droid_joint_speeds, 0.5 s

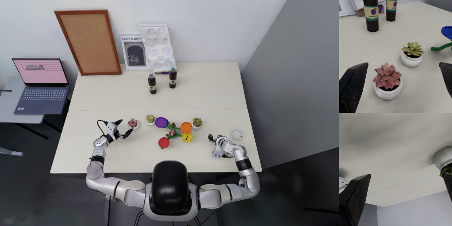R joints -25 -75 13 -6 -56 -47 43, 309 -248 80, 53 5 -85, 22 95 20, 82. L joints -43 82 -68 26 -94 -22 -49, 353 261 128, 74 -64 -20, -63 -77 9, 81. Camera -9 14 1030, 44 1 -90, 3 -100 1

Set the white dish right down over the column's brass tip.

[0.14, -0.08, 0.00, 0.29, -0.70, 0.05, -0.77, 0.00, -0.05, 0.26, -0.03, -0.03, 0.03, 0.25, -0.02, 0.00]
